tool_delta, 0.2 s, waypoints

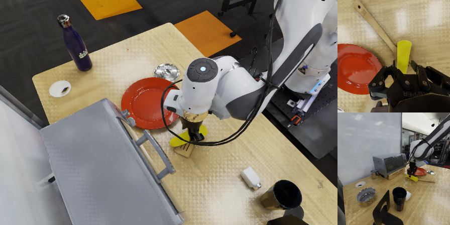R 75 702 337, 0 100 1, 40 1 -92, 58. Camera 747, 0 85 52, 100 0 0

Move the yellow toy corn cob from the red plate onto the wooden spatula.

R507499436500501501501
